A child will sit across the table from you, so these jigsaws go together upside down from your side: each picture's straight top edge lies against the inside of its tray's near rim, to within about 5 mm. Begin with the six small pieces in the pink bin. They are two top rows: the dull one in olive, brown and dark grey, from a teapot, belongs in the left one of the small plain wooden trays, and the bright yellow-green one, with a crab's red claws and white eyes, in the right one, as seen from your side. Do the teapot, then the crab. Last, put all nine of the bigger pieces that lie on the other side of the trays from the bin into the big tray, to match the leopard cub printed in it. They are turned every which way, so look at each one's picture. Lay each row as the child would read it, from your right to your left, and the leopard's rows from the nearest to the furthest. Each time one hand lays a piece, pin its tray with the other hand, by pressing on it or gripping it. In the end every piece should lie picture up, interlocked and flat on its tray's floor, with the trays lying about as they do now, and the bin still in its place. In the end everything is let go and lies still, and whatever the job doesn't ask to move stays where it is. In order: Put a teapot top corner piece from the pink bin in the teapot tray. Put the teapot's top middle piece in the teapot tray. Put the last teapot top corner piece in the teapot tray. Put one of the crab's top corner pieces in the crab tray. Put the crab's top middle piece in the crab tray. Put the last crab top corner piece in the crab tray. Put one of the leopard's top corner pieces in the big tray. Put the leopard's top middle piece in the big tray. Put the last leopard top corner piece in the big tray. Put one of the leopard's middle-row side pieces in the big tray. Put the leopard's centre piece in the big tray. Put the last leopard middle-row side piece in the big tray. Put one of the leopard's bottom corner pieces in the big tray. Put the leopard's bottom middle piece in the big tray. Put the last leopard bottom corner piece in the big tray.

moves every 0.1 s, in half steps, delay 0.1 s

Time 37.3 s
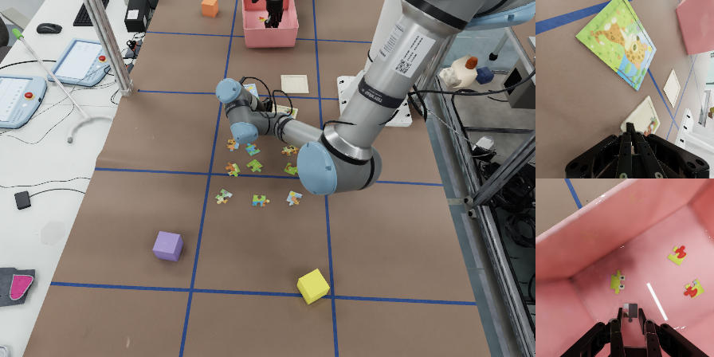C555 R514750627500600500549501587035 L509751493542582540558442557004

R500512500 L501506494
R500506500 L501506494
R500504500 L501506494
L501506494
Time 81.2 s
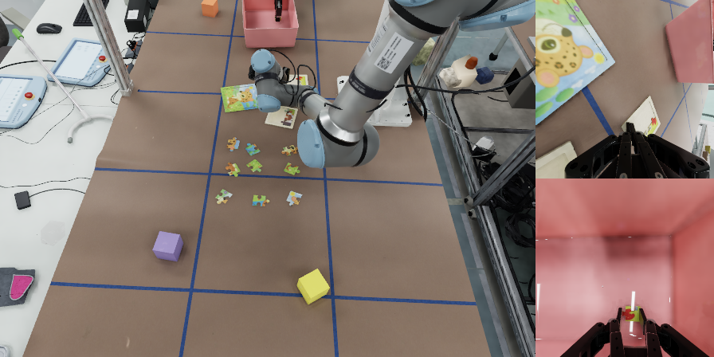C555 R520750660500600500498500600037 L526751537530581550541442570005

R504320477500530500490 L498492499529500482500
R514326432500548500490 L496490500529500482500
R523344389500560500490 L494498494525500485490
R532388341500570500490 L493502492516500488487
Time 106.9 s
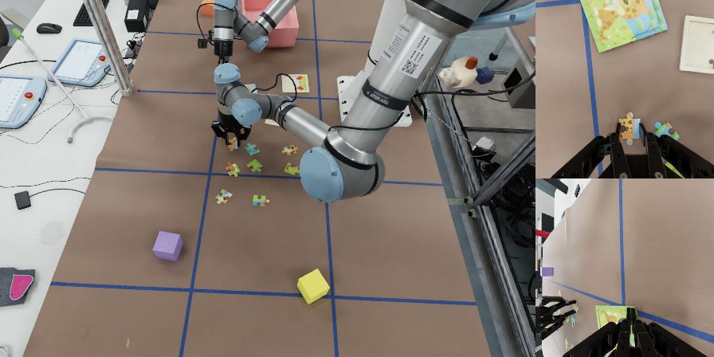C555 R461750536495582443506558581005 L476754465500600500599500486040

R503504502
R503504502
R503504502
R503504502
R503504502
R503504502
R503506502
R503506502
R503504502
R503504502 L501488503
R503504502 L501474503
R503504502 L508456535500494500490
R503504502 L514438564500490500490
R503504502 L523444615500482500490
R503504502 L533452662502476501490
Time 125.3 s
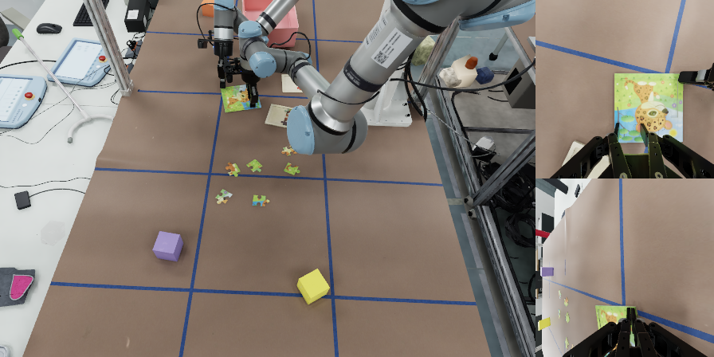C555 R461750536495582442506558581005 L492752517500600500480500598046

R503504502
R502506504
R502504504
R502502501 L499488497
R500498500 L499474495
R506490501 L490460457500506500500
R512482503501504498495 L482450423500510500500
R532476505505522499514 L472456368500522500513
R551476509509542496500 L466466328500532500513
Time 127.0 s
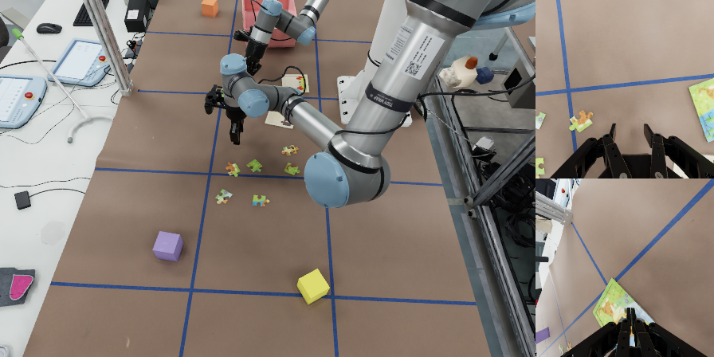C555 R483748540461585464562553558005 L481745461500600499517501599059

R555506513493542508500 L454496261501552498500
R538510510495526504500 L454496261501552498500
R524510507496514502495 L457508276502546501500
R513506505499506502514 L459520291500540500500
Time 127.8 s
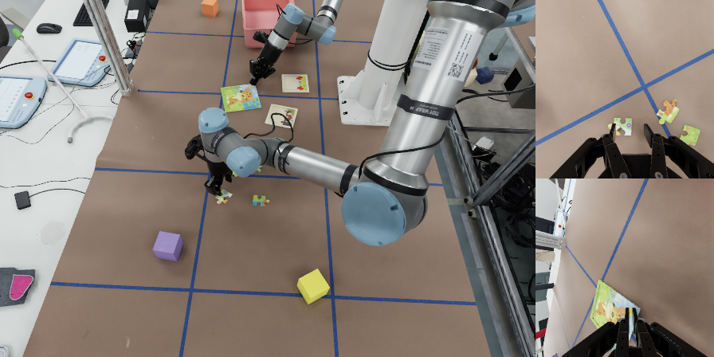C555 R491749542450582472571558541015 L471749412500600500550500586059

R502500501500500500486 L495532476
R500500500500500500486 L497522489
R500500500500500500486 L498514496
R500498500500500500495 L499510502
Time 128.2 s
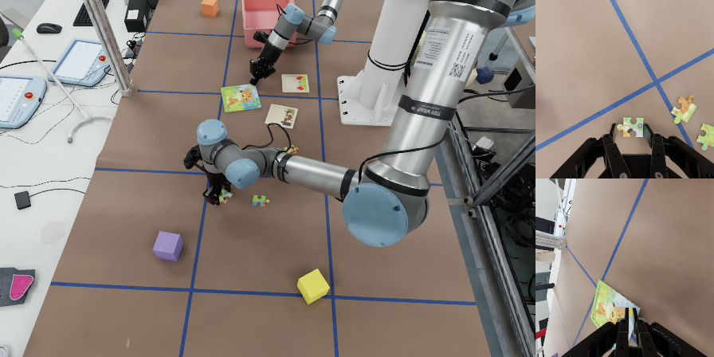C555 R491749542450582472571558541008 L470753407500600500552500586059

L500506504
L500504504
L500502504
L500502504
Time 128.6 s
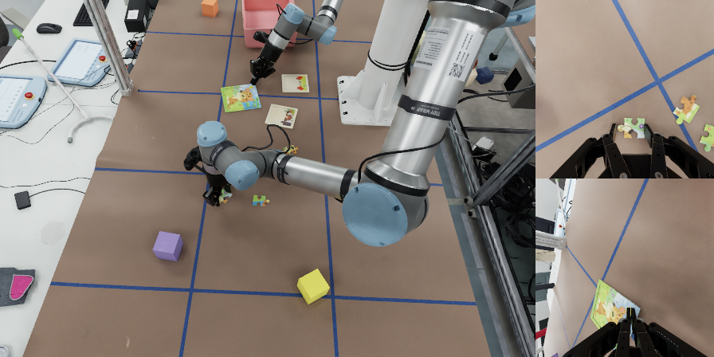C555 R492749542450582472571558541005 L470754407500600500552500586059

L500502504
hold
hold
hold
hold
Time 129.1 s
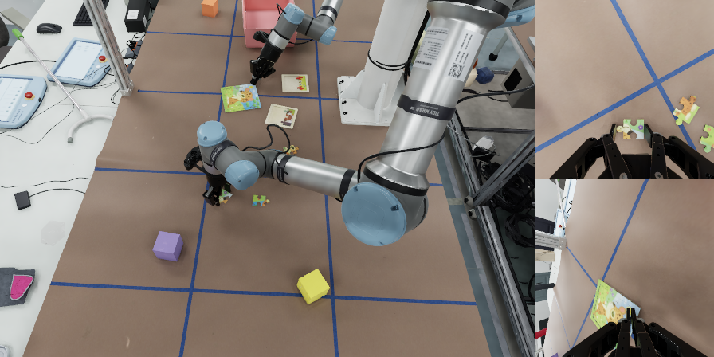C555 R492749542450582472571558541005 L470754408500600500552500586059

hold
hold
L500498500
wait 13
L500500500500500500489
L500500500500500500489
L500500500500500500489
hold
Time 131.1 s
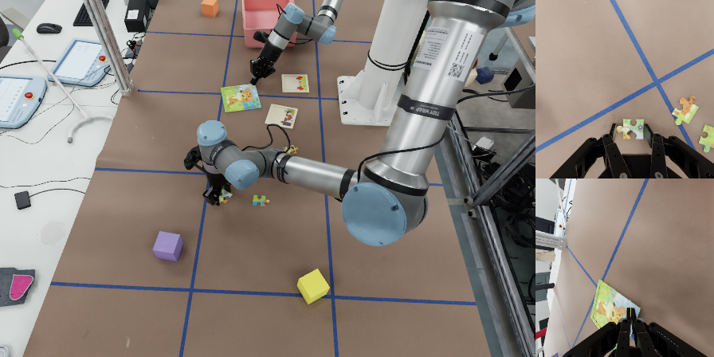C555 R491749542450582472571558541005 L470754408500600500552500586056

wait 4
R500504500 L501486503
R500506500 L500474504
R500506500 L502454536500496500490
R500506500 L504438569500492500490
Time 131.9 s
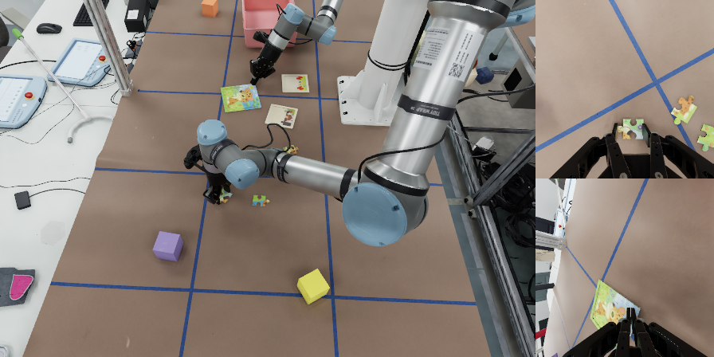C555 R491749542450582472571558541005 L470753408500600500552500586052

R501504498 L508444625500482500490
R501504498 L509454672500472500490
L514472707500466500490
L517484730500460500490
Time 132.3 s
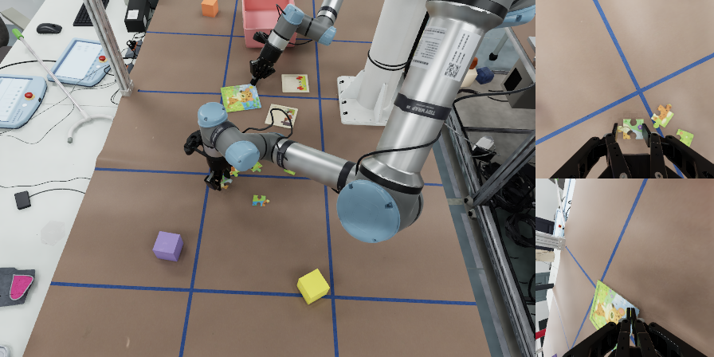C555 R491750542450582472571558541005 L471746420500600500546500589052

R501504498 L518492740500458500490
R503504499 L519496745500456500490
R503504499 L520496748500454500490
R503504502 L520500748500454500490
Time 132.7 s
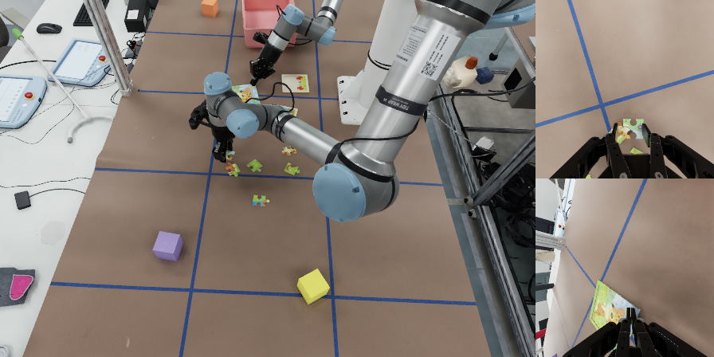C555 R491750542450582472571558541005 L472745448500600500530500595052

R503504502 L520500748500454500490
R503504502 L520500748500454500490
R502506504 L520500748500454500490
R504506505 L520500748500454500490
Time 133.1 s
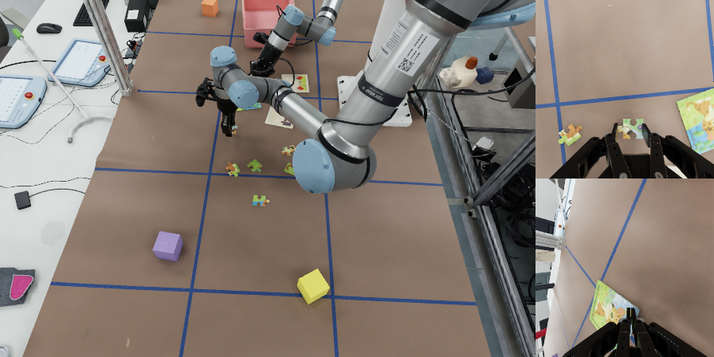C555 R491750542450581471571558540005 L474745477500600500511500599052

R502506504 L520500748500454500490
R504506505 L520500748500454500490
R502506504 L519506733500458500490
R502506504 L519512717500464500490
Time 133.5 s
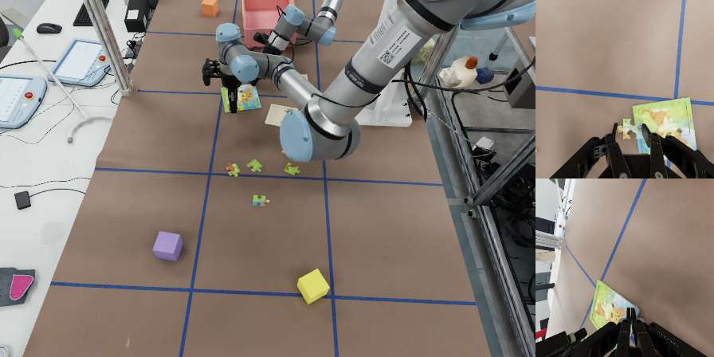C555 R491750542450581471571558540005 L476745506500600500492500600052

R502506504 L516524676500474500490
R502506504 L513534637500482500490
R502506504 L509538591500490500490
R502504504 L508538558
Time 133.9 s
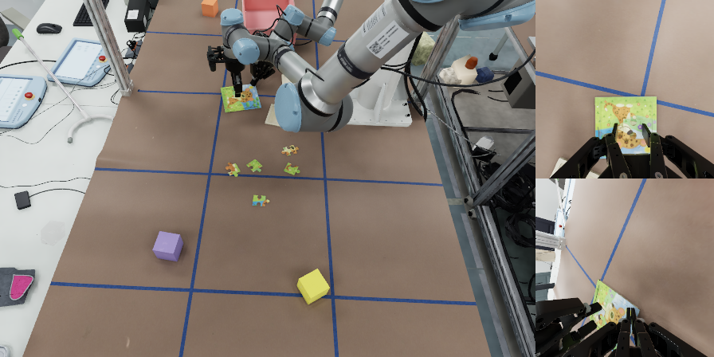C555 R491750542449581471571558540005 L477748528500600500480500598052

R502504504 L506528534
R502504504 L505520519
R502504504 L503514511
R502504504 L503508506
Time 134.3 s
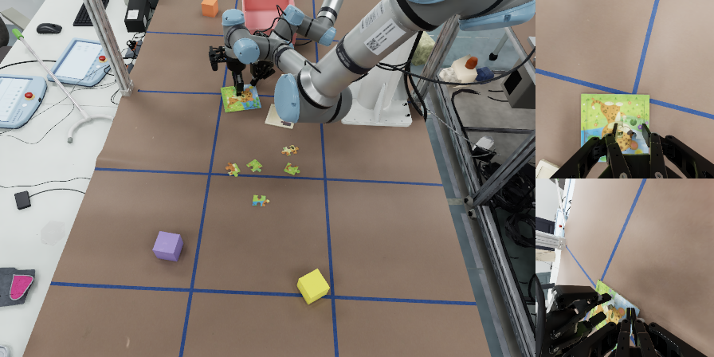C555 R491750542449581471571558540005 L478751533500600500478500598052

R502504504 L503506506
R502504504 L503502506
R502504504 L503502506
R502504504 L504500505
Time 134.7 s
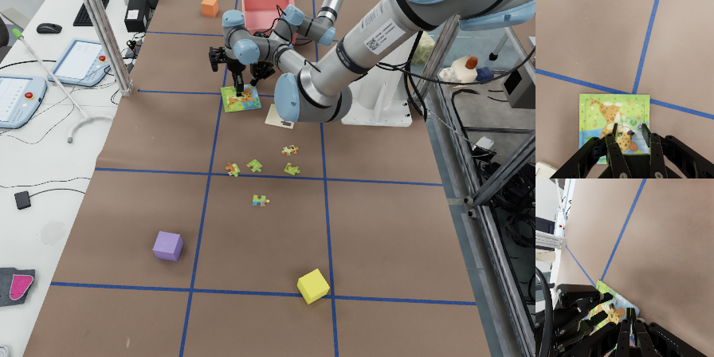C555 R491750542449581471571558540005 L478752533500600500478500598052

R502504504 L504500505
R502504504 L502500504
R502504504 L502500504
R502504504
R502504504
R502504504
R502504504
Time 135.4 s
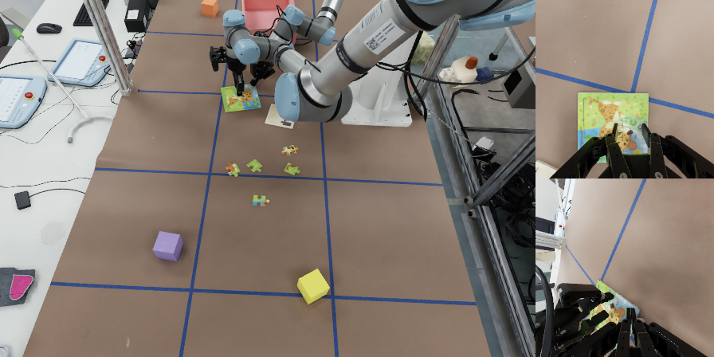C555 R491750542449581471571558540005 L478752534500600500478500598052

R502504504
R502504504
R502504504 L498500499500500500514
R502504504 L500500500500500500507
R502504504 L500500500500500500507
R502504504 L500500500500500500507
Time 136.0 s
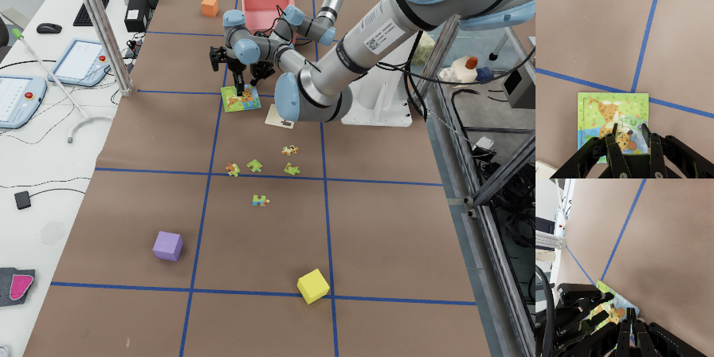C555 R491750542449581471571558540005 L478752534500600500478500598057

R502504504
R502504504
R502504504
R502504504
R502504504
R502504504
R502504504
R502506504
R502504504
R502504504
R502504504
R502504504 L501488498
R502504504 L502476497
R502504504 L520460470
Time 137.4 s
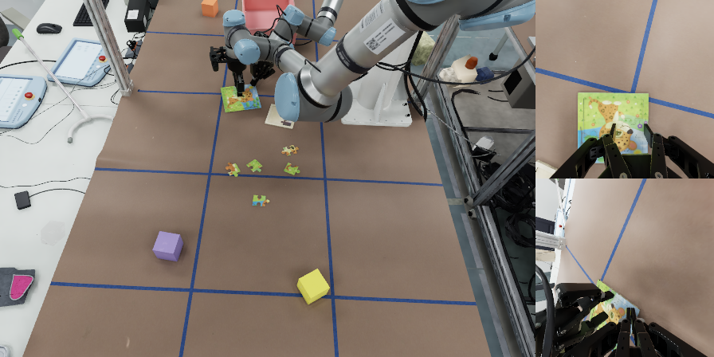C555 R491750542449581471571558540005 L479752534500600500478500598059

R502504504 L537450440500498500500
R502504504 L562456393500494500486
R502504504 L587464359500492500486
R502504504 L605476332500490500486
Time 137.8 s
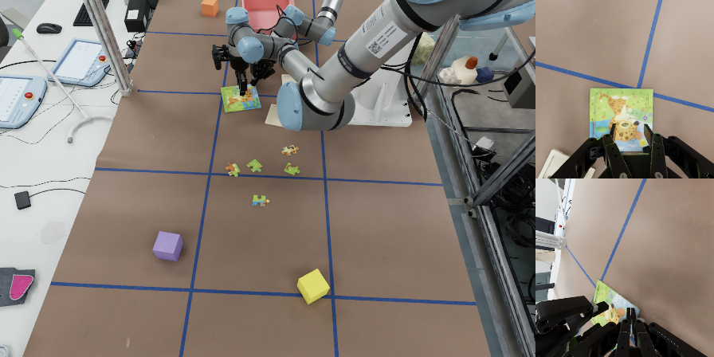C555 R491750542449581471571558540005 L482747528500600500478500597059

R502504504 L618486317500488500490
R502504504 L626492307500488500500
R502504504 L628496304500488500500
R502504504 L629496302500488500500
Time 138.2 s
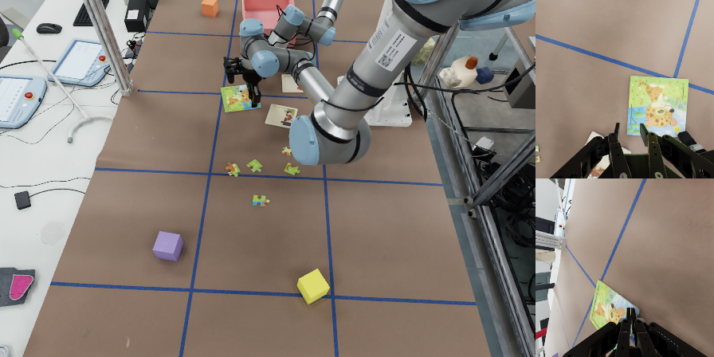C555 R491750542449581471571558540005 L495745507500600500473500596045

R502504504 L632496301500488500500
R502504504 L632498301500488500500
R502504504 L631498303500488500500
R502506504 L619508319500488500500
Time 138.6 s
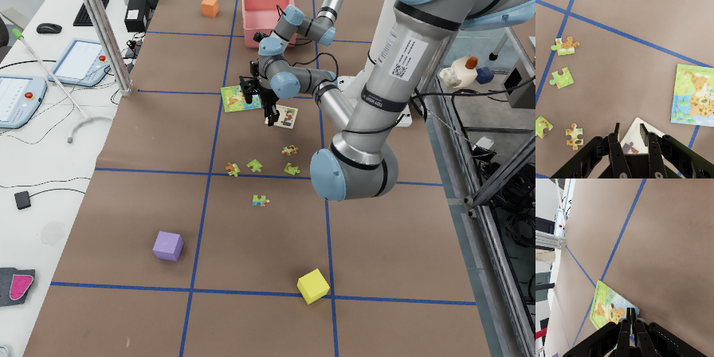C555 R491750542449581471571558540005 L511745484500600500469500595045

R502504504 L609516337500490500500
R502504504 L585530374500492500500
R502504504 L564540405
R502504504 L540542440
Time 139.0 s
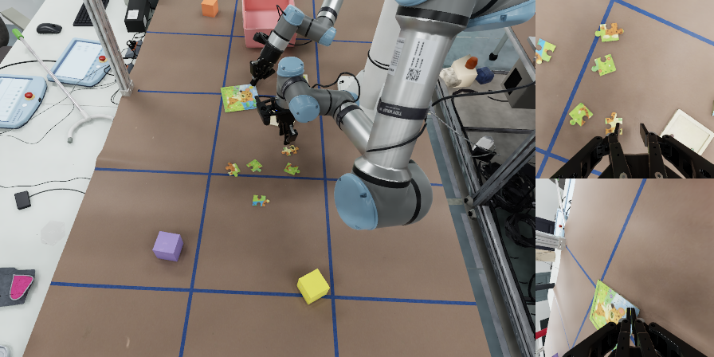C555 R491750542449581471571558540005 L524747464500600500464500593045

R502504504 L524540463
R502504504 L512530479
R502504504 L507522488
R502506504 L504514493
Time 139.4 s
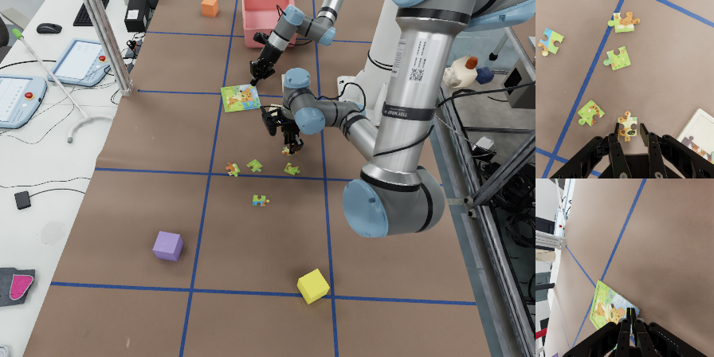C555 R491750542449581471571558540005 L528752459500600500464500593045

R502506504 L503510495
R502504504 L500508496
R502504504 L500506496
R502504504 L500504496
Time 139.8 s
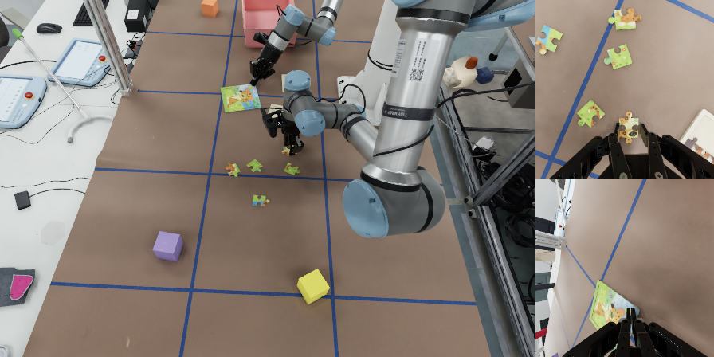C555 R491750542449581471571558540005 L528753458500600500464500593045

R502504504 L502502497
R502504504
R502504504
R502504504
R502504504
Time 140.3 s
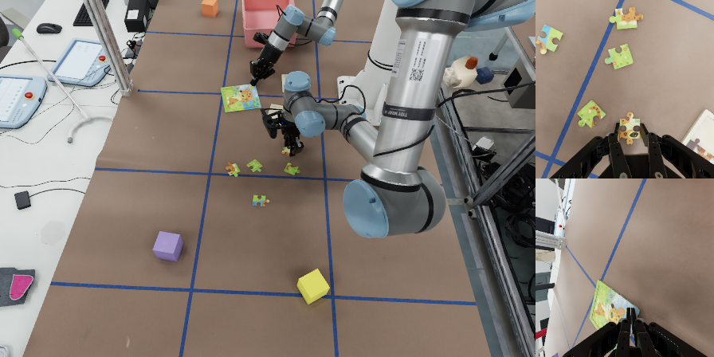C555 R491750542449581471571558540005 L528753458500600500463500593045

R502504504
R502504504
R502506504
R502506504
R502504504
R502504504 L500500500500500500489
R502504504 L500500500500500500489
R502504504 L500500500500500500489
R502504504
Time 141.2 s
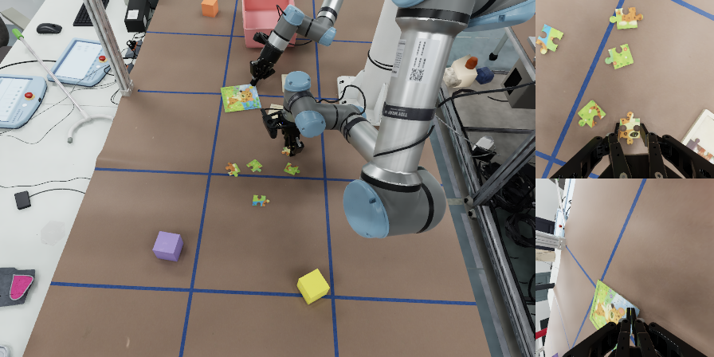C555 R491750542449581471571558540005 L528753458500600500464500593041

R504506505
R502504504
R502504504
R502504504
R502504504
R502504504
R502506504
R502504504
R502504504
R502504504
R502504504
R502506504 L499488502
R502506504 L496474502
R502506504 L477456531
R502504504 L457440558500504500490
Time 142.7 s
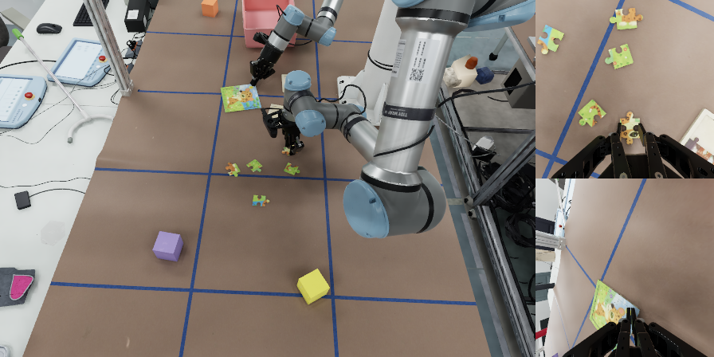C555 R491750542449581471571558540005 L528752458500600500463500593038

R502504504 L424446604500506500490
R502504504 L400456641500510500490
R502504504 L379472668500512500490
R502504504 L367484684500514500490
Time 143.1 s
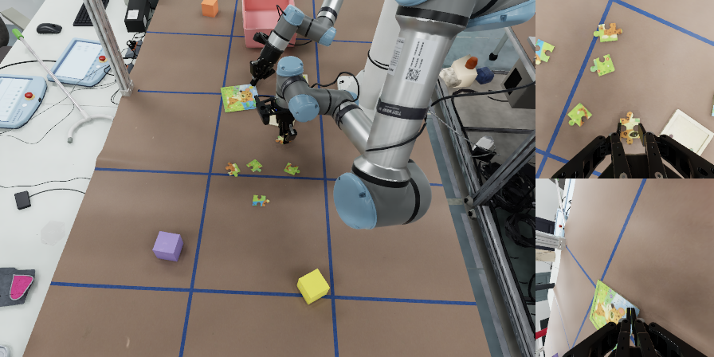C555 R491750542449581471571558540005 L521746468500600500466500594038

R502504504 L360490694500514500490
R502504504 L357492699500514500490
R502504504 L356494701500514500490
R502504504 L356494701500514500490
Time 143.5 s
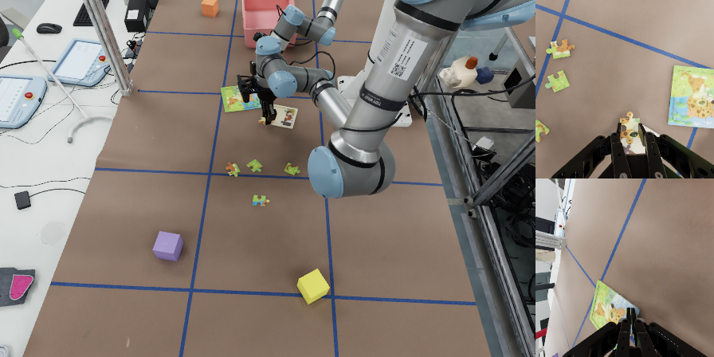C555 R491750542449581471571558540005 L505746491500600500471500596038

R502504504 L363500688500514500490
R502504504 L372506676500514500490
R502504504 L397516641502510501490
R504504505 L420526611502508501490
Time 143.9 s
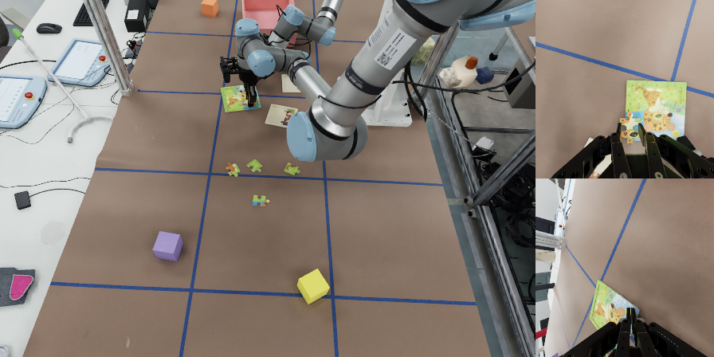C555 R491750542449581471571558540005 L489746514500600500477500597038

R502504504 L445530575
R502504504 L464532546
R502506504 L479524525
R502506504 L487516514
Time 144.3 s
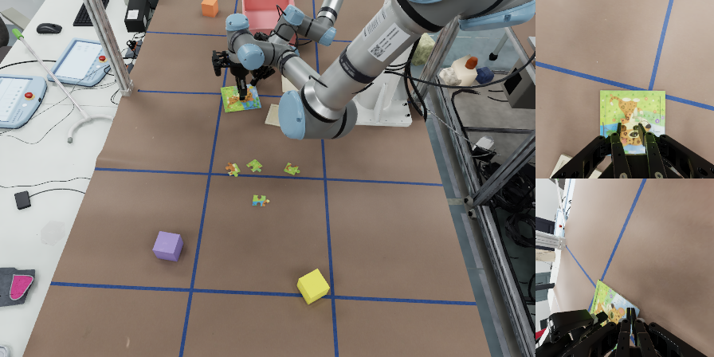C555 R491750542449581471571558540005 L481750524500600500479500598038

R502506504 L493510508
R502506504 L495506504
R502504504 L498504503
R502504504 L498502503
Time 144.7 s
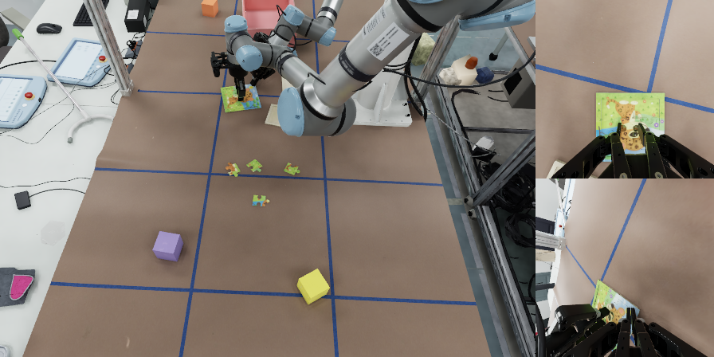C555 R491750542449581471571558540005 L480752525500600500479500598038

R502504504
R502504504
R502504504
R504504505
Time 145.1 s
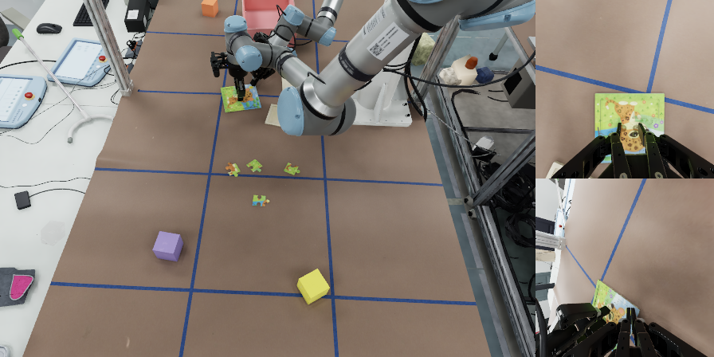C555 R491750542449581471571558540005 L480752525500600500479500598038

R502504504
R502504504
R502506504
R502506504
R502504504
R502504504
R502504504
R502504504 L500500500500500500514
R502506504 L500500500500500500507
R502506504 L500500500500500500507
R502504504 L500500500500500500507
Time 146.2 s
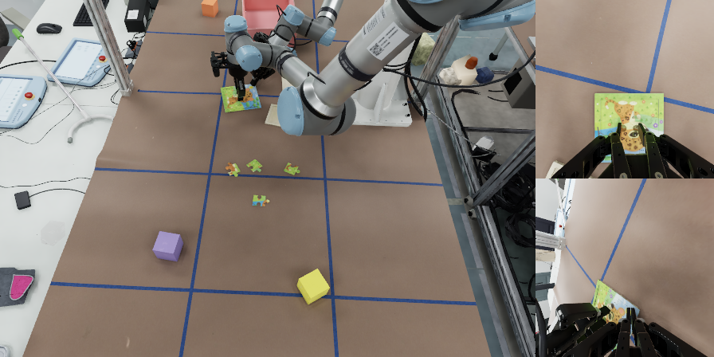C555 R491750542449581471571558540005 L480752525500600500480500598038

R502504504
R502504504
R502504504
R502506504
R502506504
R502504504
R502504504
R502504504
R502504504
R502506504
R502506504
R502506504 L500494500
R502504504 L499490497498496499500
R502504504 L499490497
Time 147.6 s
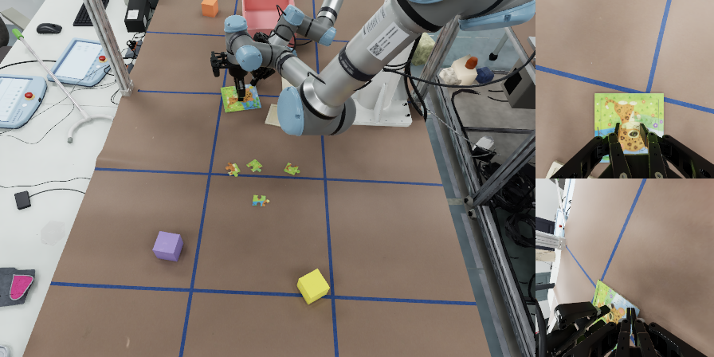C555 R491750542449581471571558540005 L480752525500600500480500598045

R502504504 L499492497
R502504504 L498496499500498500460
R502504504 L496498500500500500460
R502504504 L496500500500500500460
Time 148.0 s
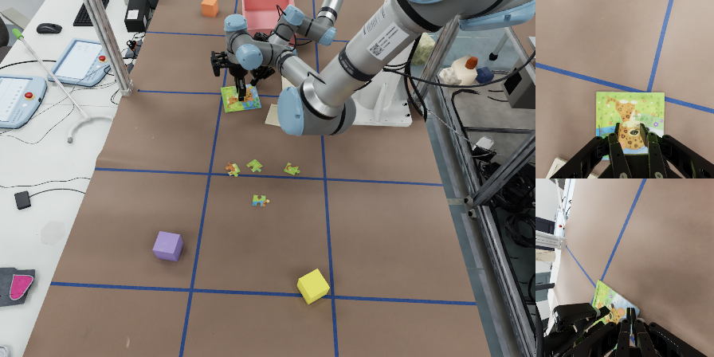C555 R491750542449581471571558540005 L481751525501600500478500598044

R502504504 L496502500
R502504504 L497504501500500500471
R502504504 L498506499500500500485
R504504505 L498506499
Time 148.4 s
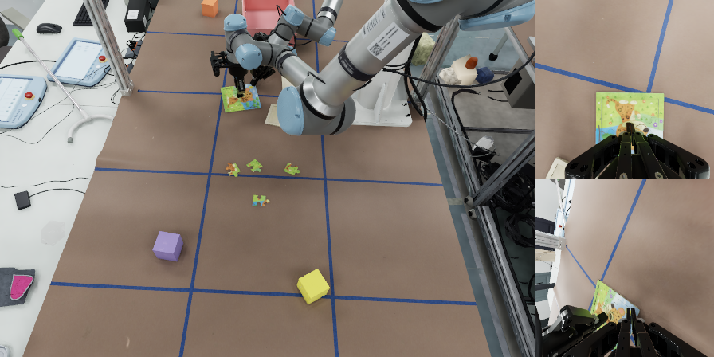C555 R491750542449581471571558540005 L480751525501600500478501598005

R502504504 L498506499502500501495
R502504504 L499506497
R502506504 L499508497
R502506504 L500508496
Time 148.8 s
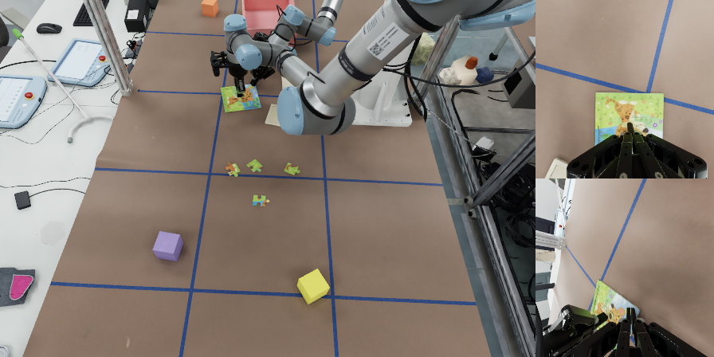C555 R491750542449581471571558540005 L480751525500600500478500598000

R502506504 L501508494
R502504504 L501508494
R502504504 L502506497
R502504504 L505506496
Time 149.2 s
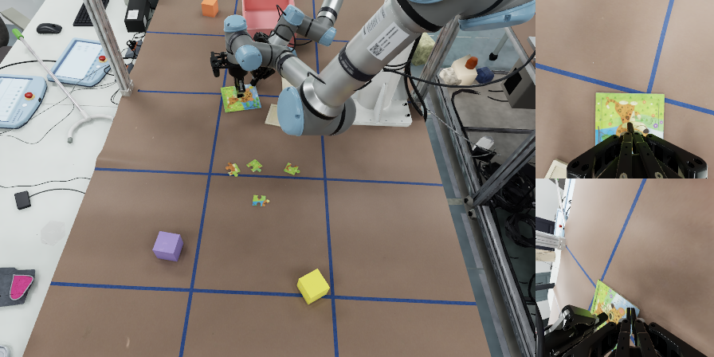C555 R491750542449581471571558540005 L480752525500600500478500598000

R502504504 L506506497
R502504504 L506504497
R504506505 L508504498
R502504504 L503500502
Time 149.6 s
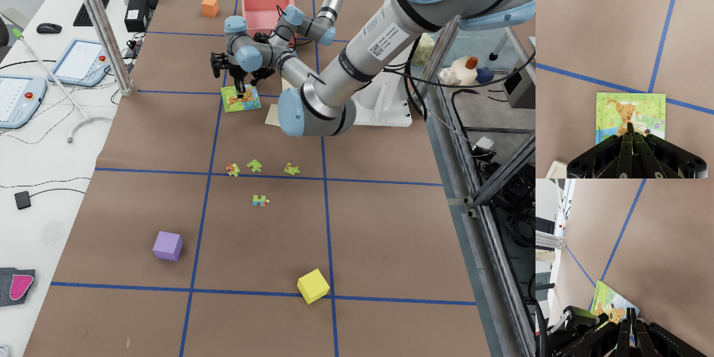C555 R491750542449581471571558540005 L480752525500600500478500598000

R502504504 L502500504
R502504504 L501500505
R502504504 L500500507
R502504504 L500500507
R502504504 L501500505
R502504504 L500500504
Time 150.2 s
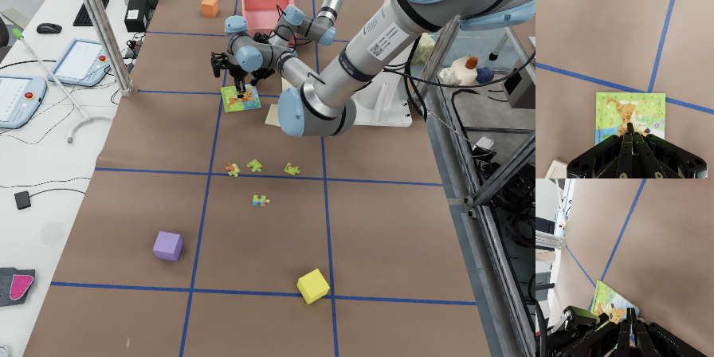C555 R491750542449581471571558540005 L480752525500600500478500598000

R502506504
R504506505 L501492503
R502504504 L501484503
R502504504 L502486501
R502504504 L502486501
R502504504 L498490499500500500540
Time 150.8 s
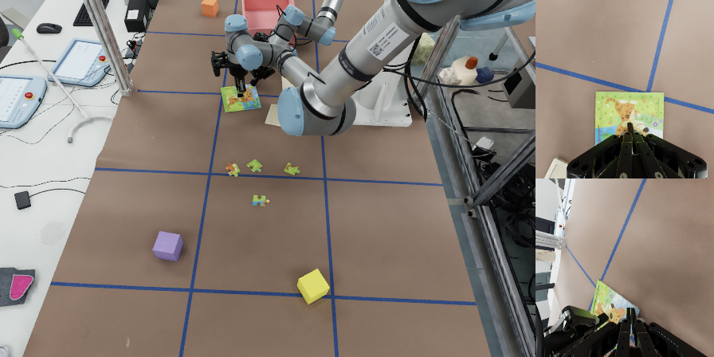C555 R491750542449581471571558540005 L481751525500600500478500598000

R502504504 L495494497500500500540
R504506505 L493496496500500500540
R502504504 L493496496500500500540
R502504504 L493496496500500500529
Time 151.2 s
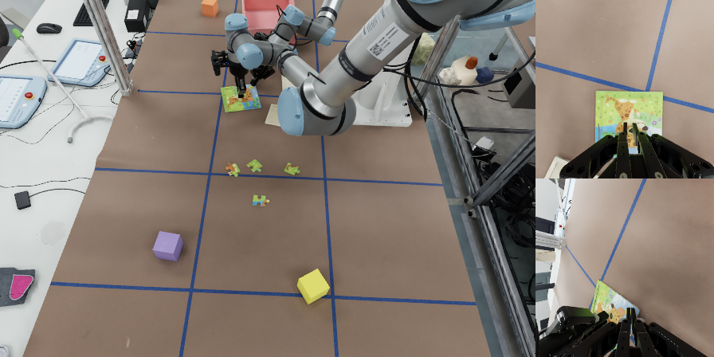C555 R491750542449581471571558540005 L481750526500600500478500598023

R502504504 L495498497500500500515
R502504504 L495498497
R502506504
R502506504
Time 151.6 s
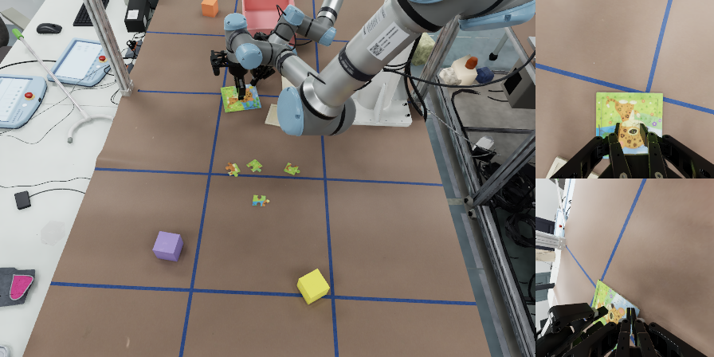C555 R491750542449581471571558540005 L480750525500600500478500598045

R502506504
R502504504
R502504504
R502504504
R502504504
R502504504
R504504505 L502490497
R504504505 L503478490
R502504504 L510470455
R502506504 L515466418500502500500
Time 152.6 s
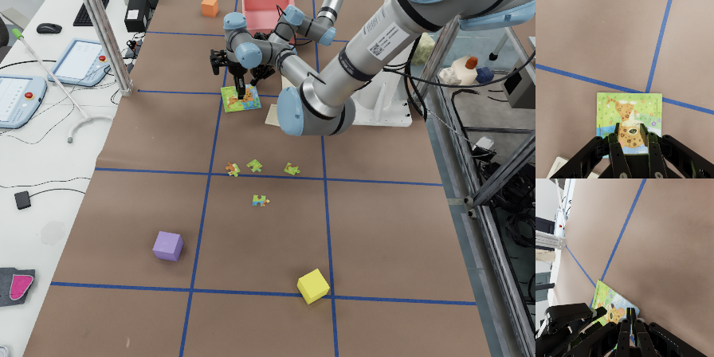C555 R491750542449581471571558540005 L480749525500600500478500598045

R502506504 L522472367500506500500
R502506504 L529480327500510500500
R502506504 L534486298500514500500
R502506504 L537492281500516500500
